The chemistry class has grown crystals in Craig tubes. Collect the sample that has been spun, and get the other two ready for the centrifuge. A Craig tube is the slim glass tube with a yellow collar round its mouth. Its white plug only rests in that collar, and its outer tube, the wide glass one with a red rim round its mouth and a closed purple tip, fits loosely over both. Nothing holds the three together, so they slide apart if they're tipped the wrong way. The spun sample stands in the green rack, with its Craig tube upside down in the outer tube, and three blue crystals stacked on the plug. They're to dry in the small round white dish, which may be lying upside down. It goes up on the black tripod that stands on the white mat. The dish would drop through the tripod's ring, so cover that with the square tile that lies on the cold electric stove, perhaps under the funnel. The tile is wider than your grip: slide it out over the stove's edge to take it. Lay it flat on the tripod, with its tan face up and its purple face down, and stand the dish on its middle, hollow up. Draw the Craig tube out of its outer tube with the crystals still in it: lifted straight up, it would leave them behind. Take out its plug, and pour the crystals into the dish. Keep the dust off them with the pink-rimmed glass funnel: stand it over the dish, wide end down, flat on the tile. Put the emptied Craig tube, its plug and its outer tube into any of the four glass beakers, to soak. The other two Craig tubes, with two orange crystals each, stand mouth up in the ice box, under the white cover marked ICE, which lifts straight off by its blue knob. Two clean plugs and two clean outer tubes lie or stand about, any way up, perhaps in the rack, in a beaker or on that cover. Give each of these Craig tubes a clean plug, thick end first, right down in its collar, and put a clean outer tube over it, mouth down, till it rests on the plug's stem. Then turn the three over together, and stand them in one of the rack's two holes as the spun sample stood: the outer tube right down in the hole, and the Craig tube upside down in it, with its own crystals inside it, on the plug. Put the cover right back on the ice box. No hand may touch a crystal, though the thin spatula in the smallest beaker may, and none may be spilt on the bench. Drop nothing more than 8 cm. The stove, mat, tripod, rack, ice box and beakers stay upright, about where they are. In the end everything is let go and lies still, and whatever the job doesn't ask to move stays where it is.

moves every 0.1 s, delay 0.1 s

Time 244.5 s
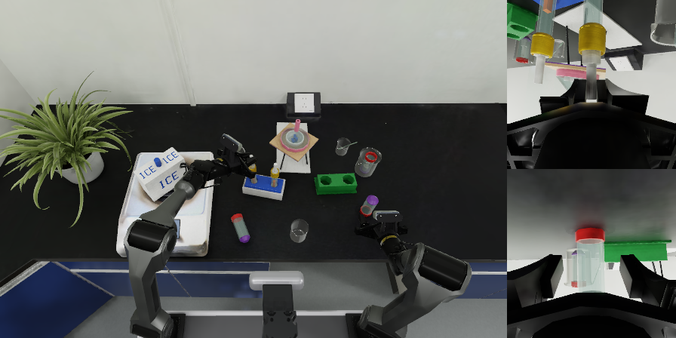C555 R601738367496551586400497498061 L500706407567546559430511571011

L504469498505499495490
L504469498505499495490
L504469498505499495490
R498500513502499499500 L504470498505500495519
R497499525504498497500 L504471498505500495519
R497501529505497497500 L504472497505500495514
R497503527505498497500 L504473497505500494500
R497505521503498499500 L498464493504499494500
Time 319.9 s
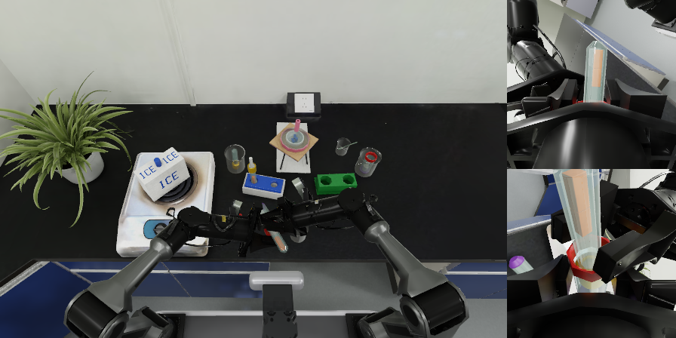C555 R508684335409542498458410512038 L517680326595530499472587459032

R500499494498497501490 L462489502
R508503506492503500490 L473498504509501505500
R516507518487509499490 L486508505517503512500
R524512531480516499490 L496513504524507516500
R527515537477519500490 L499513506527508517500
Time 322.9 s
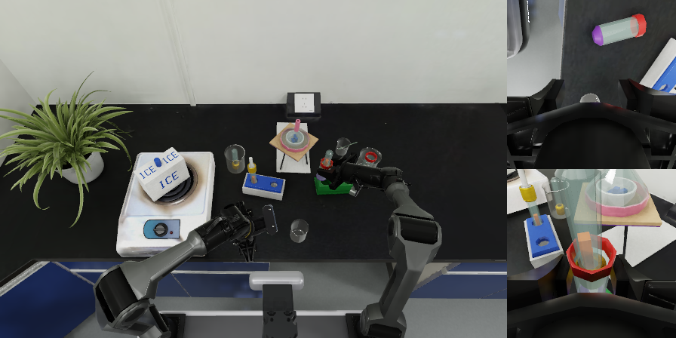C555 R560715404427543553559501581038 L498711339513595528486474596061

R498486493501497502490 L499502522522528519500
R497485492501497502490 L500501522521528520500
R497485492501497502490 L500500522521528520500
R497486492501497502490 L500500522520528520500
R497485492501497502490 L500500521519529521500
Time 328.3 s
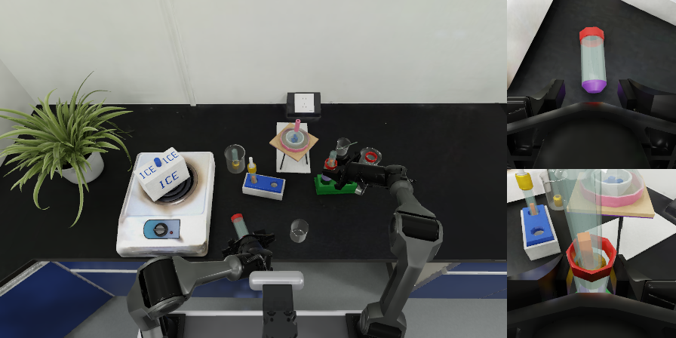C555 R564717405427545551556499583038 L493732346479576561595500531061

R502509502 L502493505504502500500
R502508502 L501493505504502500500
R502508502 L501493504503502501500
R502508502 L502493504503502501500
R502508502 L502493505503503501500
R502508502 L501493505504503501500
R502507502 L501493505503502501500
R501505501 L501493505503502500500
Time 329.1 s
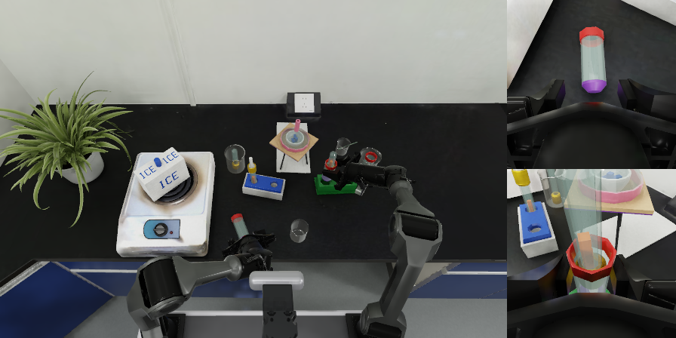C555 R565719406428546552557498582038 L493732346479576561595500531061

R500503500 L502492505504503501500
R500502499 L501493505503502501500
R500502499 L501493504503502501500
R500502499 L501493505503503501500
L501493505504502501500
L501493504503502500500
L501493504503502500500
L501493505503503501500
L501493505503503501500
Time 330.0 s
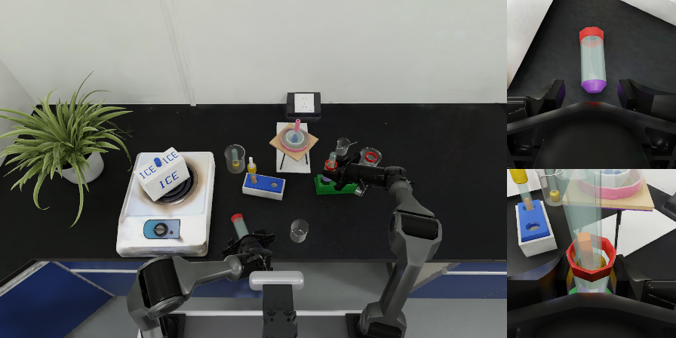C555 R565720405428546552557498582038 L493732346480576561595500531061

L501493504503502501500
L501493505504502500500
L501493505504502500500
L501493504503502501500
L501493505503502501500
L501493505504502501500
L501493505504502501500
L501493504503502501500
L501493505503502500500
L501493505504502501500
L501493505504502501500
R500510499499499499490 L501493505503502501500
R500519498 L501493505503502501500
R501523498498499499490 L501493505504502501500
R501517498 L501493505504502501500
R500513499 L501493505503502501500
R499514498 L501493505503502500500
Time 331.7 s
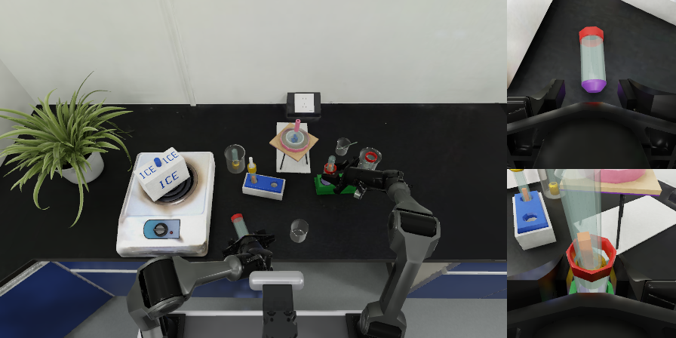C555 R565725405428547551557498582038 L493732346480576561595500531061

R499516497 L501493505504502501500
R499518497 L501493505504502501500
R499517496497499499490 L501493505503502501500
R499513496 L501493505503502501500
R498510497 L501493505504502501500
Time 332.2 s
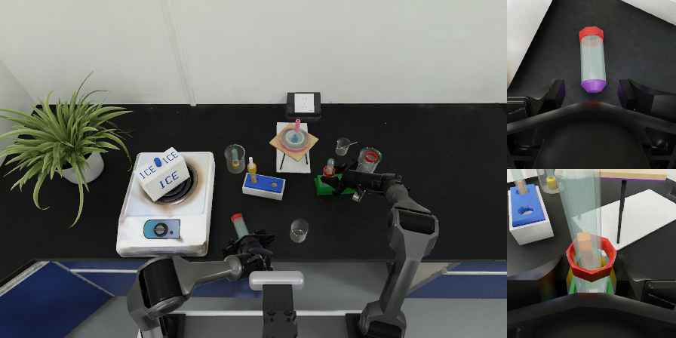C555 R566730405428547551558499582038 L493732346480576561595500531061

R498511497 L501493505504502501500
R498509497 L501493505503502501500
R498506497 L501493505503502501500
R498504497 L501493505504502501500
R498504496 L501493505504502501500
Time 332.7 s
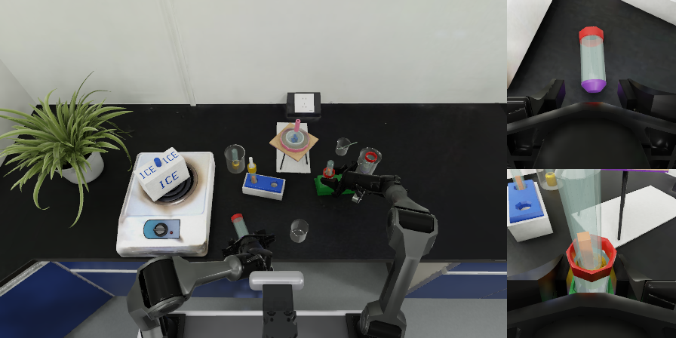C555 R566732405428547551558499582038 L493732346480576561595500531061

R498504496 L501493505503502501500
R498504496 L501493505503502500500
R498504497 L501493505504502501500
R498504496 L501493505504502501500
R498504497 L501493505503502501500
R498504497 L501493505503502500500
R498504497 L501493505504502501500
R498503497 L501493505504502501500
R498504497 L501493505503502501500
R498503497 L501493505503502501500
R498503497 L501493505504502501500
R498503497 L501492505504502501500
R498503497 L501493505503502501500
R498503497 L501493505503502501500
R498503497 L501493505504502501500
R498503497 L501493505504502500500
R498503497 L501493505503502501500
R498503497 L501493505503502501500
R498503497 L501492505504502501500
R498503497 L501493505504502501500
R498503497 L501493505503502501500
R499502498 L501493505503502501500
R499502498499499500520 L499506514505503501500
R499502498499499500520 L497519523506504501500
R499502498499499500517 L496526525506503501500
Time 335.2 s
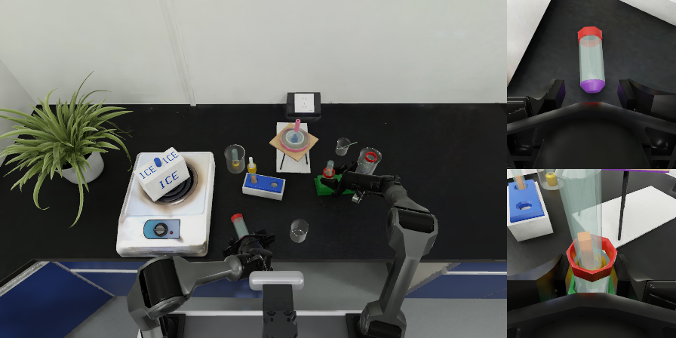C555 R565732405428548550557499582047 L493733347481576562595500530061

L495526523505502502500
R507486498 L496519518504502501500
R514477493 L497515515504502501500
R524462487500502500500 L497507511503501501500
R532450484501503500500 L498501509503501501500
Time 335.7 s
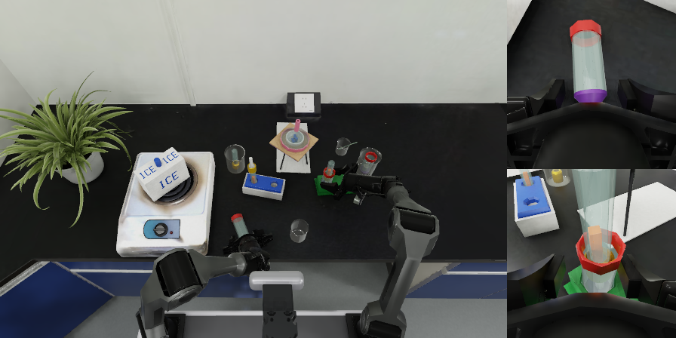C555 R567731402427549548555501583056 L492744353481574564596500528061

R527456486506503491500 L498497507503501501500
R520467490511502482500 L498495506503501501500
R512476493515501476506 L497495506503501501500
R510479497518500473506 L497496505503500501500
R506479498519499472500 L497495505503500501500
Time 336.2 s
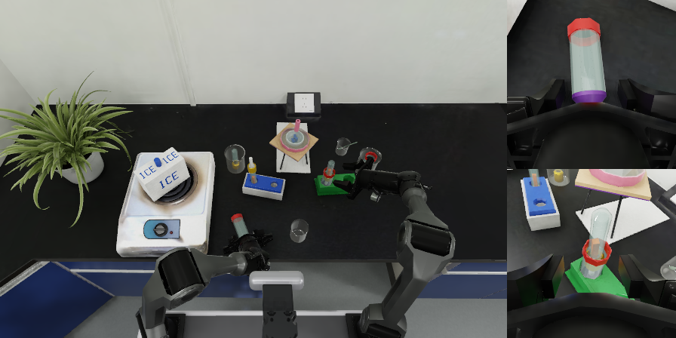C555 R574716396436555553553482583060 L492745353482574564596499528061

R504478499519498471500 L497495505503500501500
R500477499519497471500 L497495505503501502500
R498477500519496472500 L497495506503501502500
R496477501520495472500 L497495506503501502500
R496477502520495472500 L497495505503501502500
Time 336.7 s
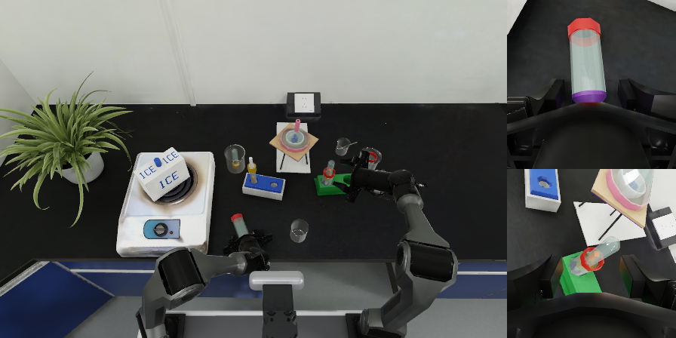C555 R569707391450563560528446579062 L492745354482574564596499528061

R494476502520494472500 L497495505503501502500
R494476503521494473500 L497495505503500502500
R500482506516497481500 L497495505503500502500
R508488511512502488500 L496495506503500502500
R513492514508505493500 L496495506503500502500
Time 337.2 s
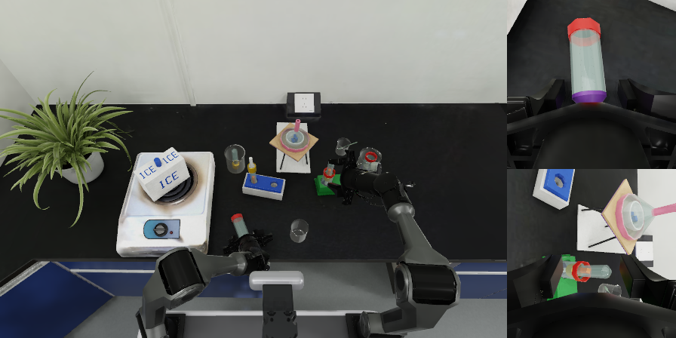C555 R562701387457564564502430571062 L492745354482574564596499528061

R515494515507506495500 L496495506503500502500
R514493515507506496500 L497495505503500501500
R514493516507506496500 L497494505503500501500
R514493516507506496500 L497495505
R514493516507506496500 L497495504
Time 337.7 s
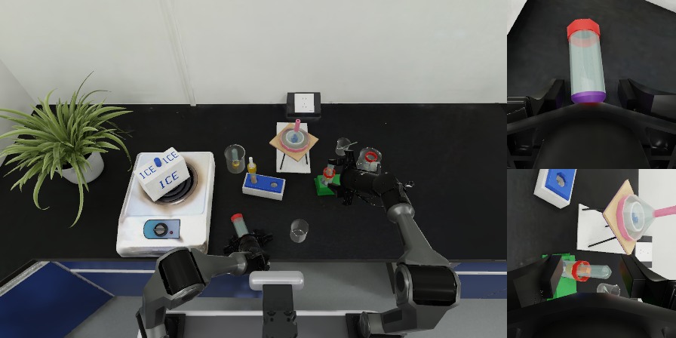C555 R562701387458564564500430571062 L492745354482574565596499527061

R514493515507506496500 L497495504
R514492516507506496500 L497495504
R513493514507506496500 L497495504
R512494513506505496500 L497495504
R512494513506505497500 L497496503
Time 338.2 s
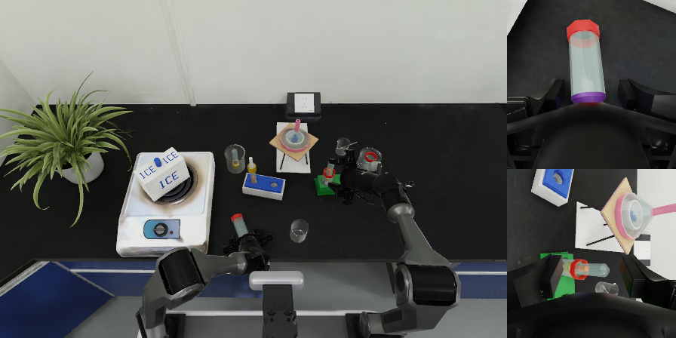C555 R563700387459564565500429570062 L492745354482574565596499527061

R511494512506505497500 L497497502
R511494512506505497500 L498498501
R511494512505505497500 L499498501
R511494512505505497500 L498498501
R511494512505505497500 L499498501
R511494512505505498500 L499498500
R511494512505505498500
R511494512505505497500
R511494512505505497500
R511494512505505498500
R511493512505505498500
R511494512505505498500
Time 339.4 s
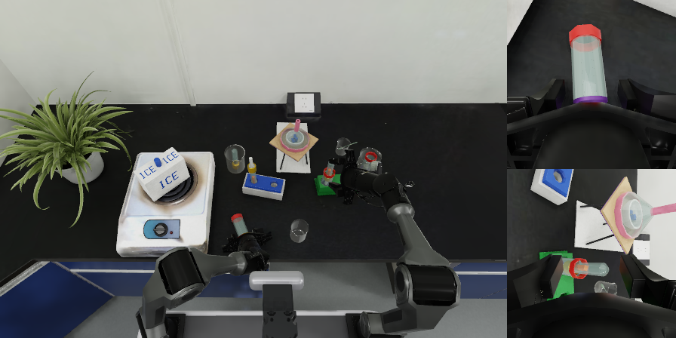C555 R563701387459564565499428570062 L491744355481573566596500528061

R511494512505505498500
R511494512505505497500
R511494512505505497500
R511493512505505498500 L500500500500501500460
R511493512505505498500 L500500500500501500460
R511494512505505498500 L500500500500500500460
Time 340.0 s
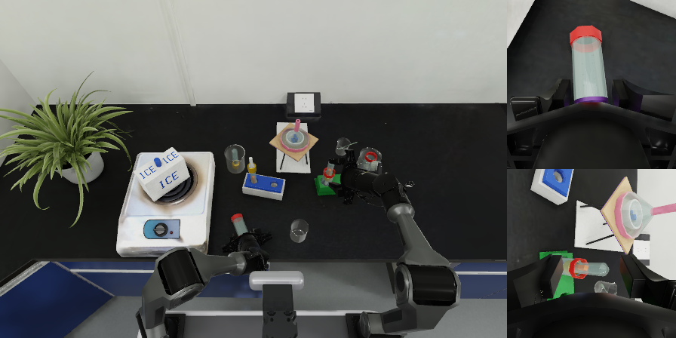C555 R563701387459564565499428570062 L491744355481572566596500527039

R511493512505505498500 L501501501500500500462
R511494512505505498500 L502500501500500500462
R511494512505505498500 L502500500500500500462
R511494512505505498500 L502500500
R511493512505505498500 L501500501
R511494512505505498500
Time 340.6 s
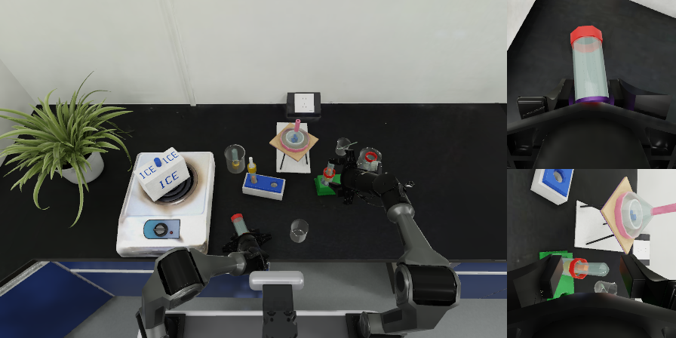C555 R563701387459564565499428570062 L491744355481572566596500527039

R510494511505505498500
R509494511505505498500
R509494511504504498500
R508495510504504498500
R508495509504504498500
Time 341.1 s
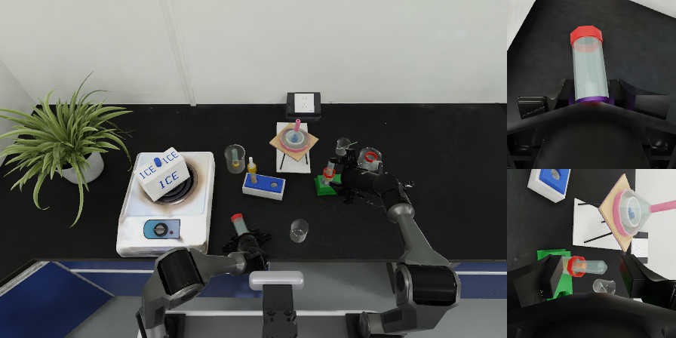C555 R563700388460563566500428569062 L491744355481572566596500527039

R508495510504504498500
R508495510504504498500
R508495510504504498500
R508495509504504498500
R508495510504504498500
R506496508503503499500
R505496507503503499500
R505496507503502499500
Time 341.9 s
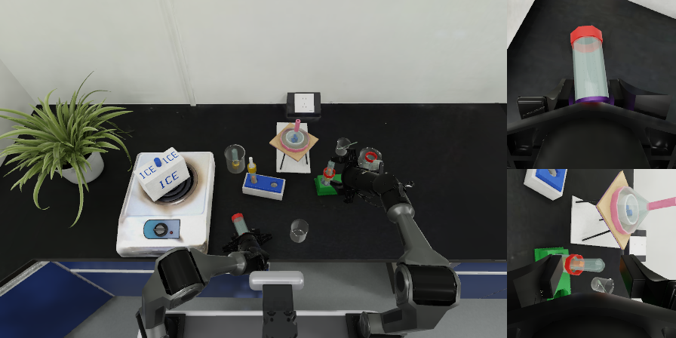C555 R564700389461563568500427568062 L491744355481572566596500527039

R505496506503502499500
R505497506502502499500
R505497506502502499500
R505497506502503499500
R505497506502503499500
R505496506502503499500
R505497506502502499500
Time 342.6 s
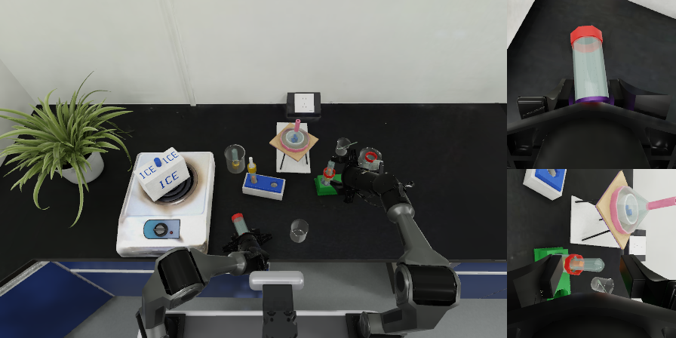C555 R564700389461563568501427568062 L491744355481572566596500527039

R505496506503502499500
R505496506503502498500
R505496506503502498500 L500495500
R505496506503502499500 L500489501
R505496506503502499500 L500482502
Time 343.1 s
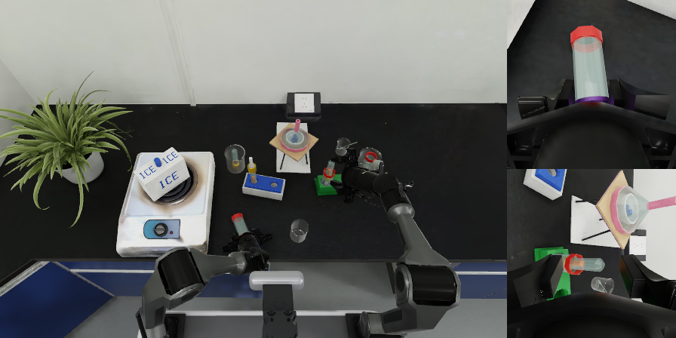C555 R564700389461563568500427568062 L491744355481572566596500527039

R505496506503502499500 L501475502
R505497506502502499500 L500472502
R505497506502502499500 L499471502
R505496506502502499500 L500480501
R505496506502502499500 L500488500
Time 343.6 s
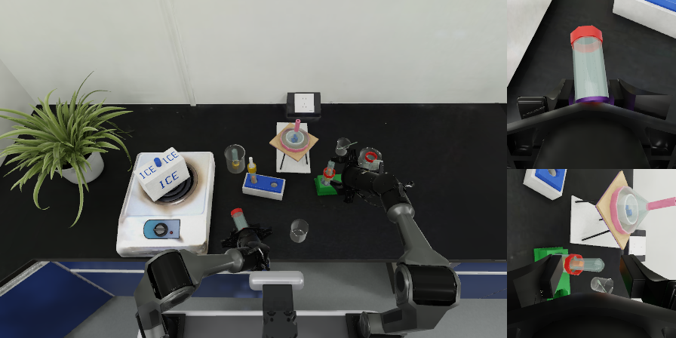C555 R564700389461563568500427568062 L491735356480572566596501528039

R505497506502502499500 L501495500
R505497506502502499500 L502497501
R505497506502502499500 L502497501
R505496506502502499500 L502497501
R505497506502502499500 L502497501
R505497506502502499500 L502497501
R505498505502502499500 L503497501
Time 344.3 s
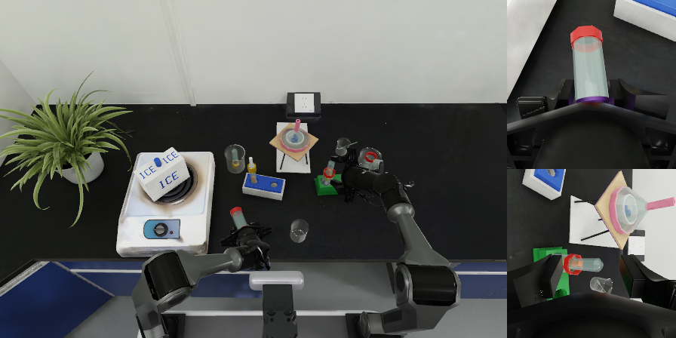C555 R564700389461562568500426568062 L491734356480572566596502528039

R505498505502502499500 L503497501
R505498505502502499500 L502498500
R505498505502502499500 L502498500
R505498505502502499500 L502499500
R504498504 L502499500
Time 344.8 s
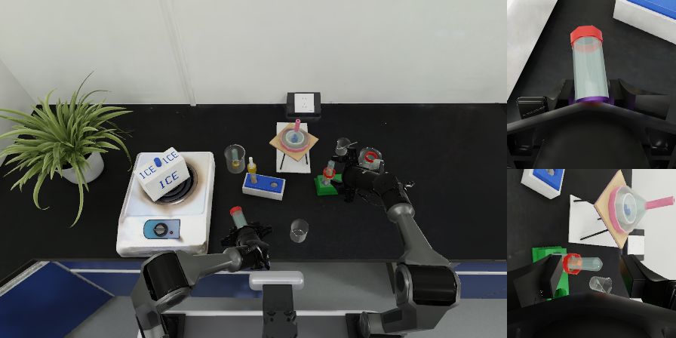C555 R565699389462562569500426567062 L491733356480572566596501528039

R502499503 L502500500
R501499502 L502500500
L502499500
L502500500
L502500500
L502500500
L502500500
L502500500
L502500500
L502500500
hold
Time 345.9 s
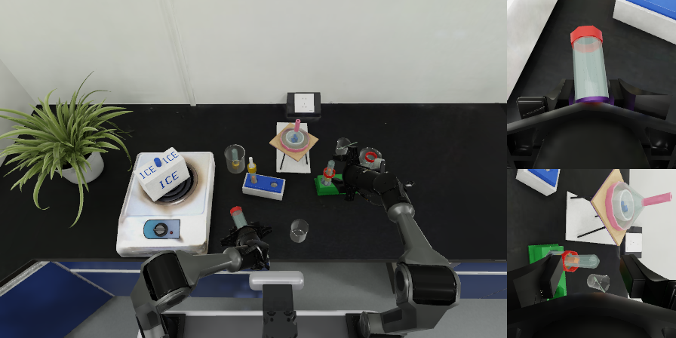C555 R565699390463561570501425566062 L491733356480572566596501528039

hold
hold
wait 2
R497495496506498492500 L505490501500498490490
R493490491511496483500 L510480501500495480490
R490486486516494477500 L514473502499491472490
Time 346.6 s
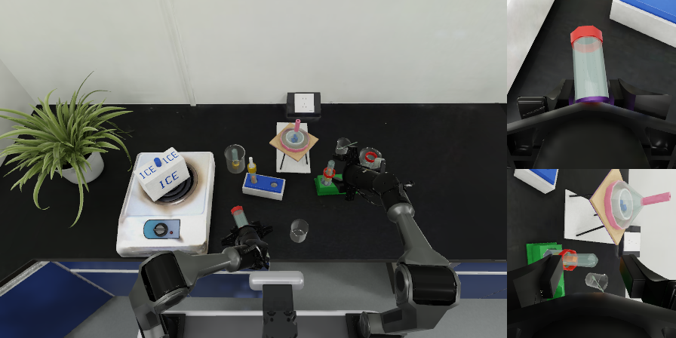C555 R565698390465561571498423564062 L492731356484573566596495528039

R488483483518492475500 L516471501499489468490
R488483483519492476500 L518469502498489467490
R489482484520491476500 L520468502498489466490
R488482484521491477500 L521466503498490466490
R488481484522490477500 L523465503498490465490
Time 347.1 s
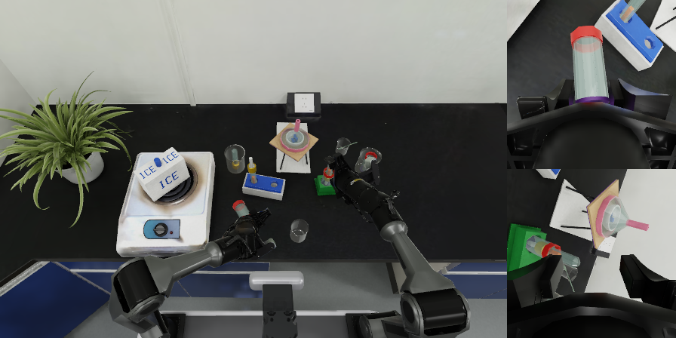C555 R559692384473553581466417543062 L496719357503576564582461543039

R487480483523490478500 L525463503497490464490
R487480483524490478500 L526461504497489463490
R486479483525490479500 L526459504497489463490
R486479483525490479500 L527457505497489462490
R485478483525490479500 L527455505497490462490
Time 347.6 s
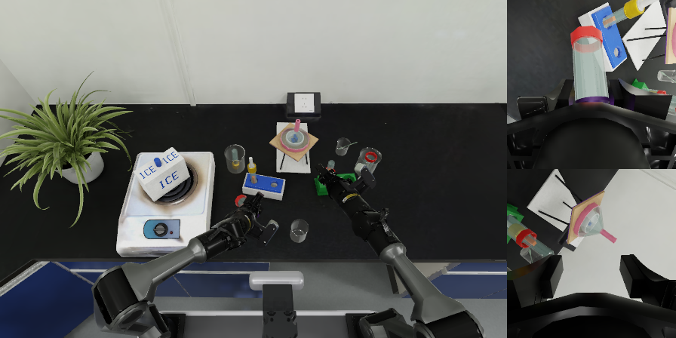C555 R553686376472537589439422513062 L499706358520574564551436558039

R484478482526490479500 L528453506496490461490
R484478482526491479500 L528451506496489461490
R484478481526491480500 L529449507495489461490
R484478481526491480500 L529448508495489461490
R484479481526491481500 L529446509494489461490
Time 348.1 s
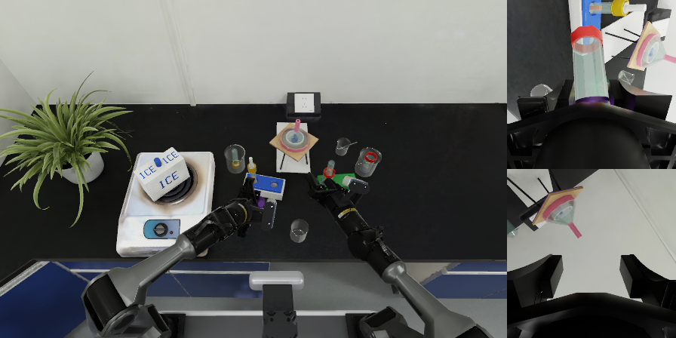C555 R546679368465517592419444479062 L504692359536569563508430571039

R484480480525491480500 L529444509494489461490
R484480479525491481500 L529443510493488461490
R484481478525491481500 L528444509491488462490
R484482478524490482500 L527446510490489462490
R485482478524490481500 L527449510489489463490
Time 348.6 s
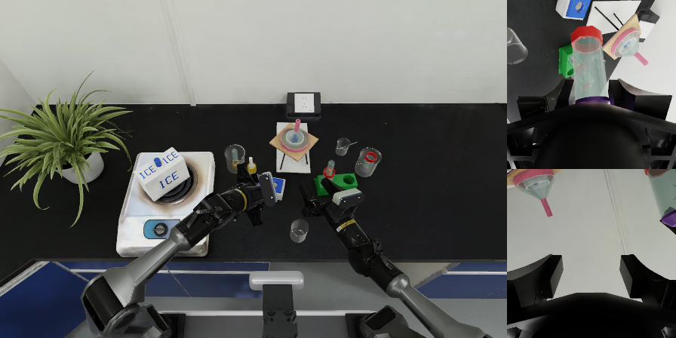C555 R541673361457503590413472459062 L509678361547562563472443577039

R485483478524490481500 L527449510489490463490
R485484479524490482500 L524451510488490464490
R485485479524490482500 L522453509487490465490
R487487481522491484500 L521456508486490467490
R489489483520492486500 L520457507485490468490
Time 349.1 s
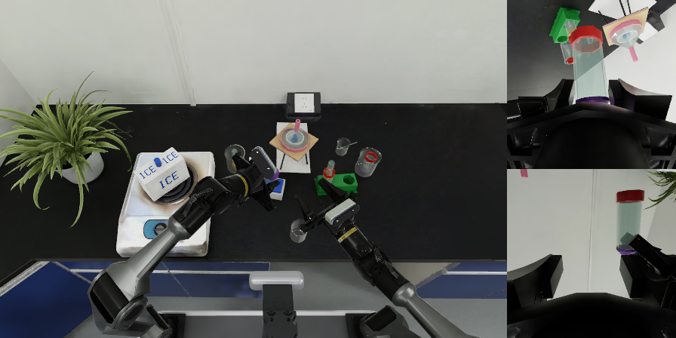C555 R536667352444491582417512445062 L514666363557558559442478578039

R491493488513494491500 L519459507484491468490
R493496493508496496500 L519460507484491468490
R494499496503497499500 L518463507484491468490
R495499497502497501500 L518466506484491469490
R495499497502497502500 L518472502488492475490
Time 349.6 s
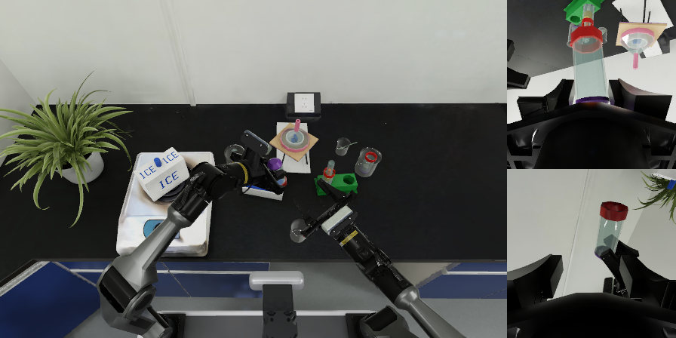C555 R535665350441488580421526445062 L516660364562558553429511570039

R495500498501497502500 L519478497491494480490
R495500498501497502500 L517479499497497484490
R496500498501497502500 L516477501501499486490
R496500498501497502500 L515476503504500487490
R495500498501497502500 L515476503504500487490
